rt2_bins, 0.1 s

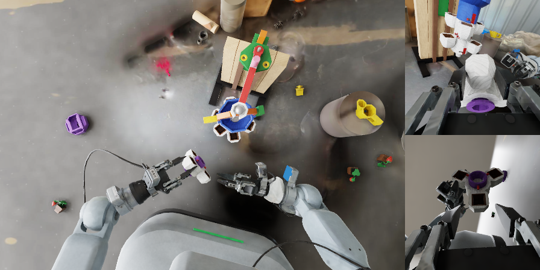R 208 31 184, 0 100 9, 24 9 -97, 56. L 237 133 239, 67 -72 -21, -65 -69 30, 40. Camera 289 69 967, 5 7 -100, 23 -97 -5

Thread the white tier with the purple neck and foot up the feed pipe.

0 128 128 128 128 128 128 114 127 128 127 128 129 128 255
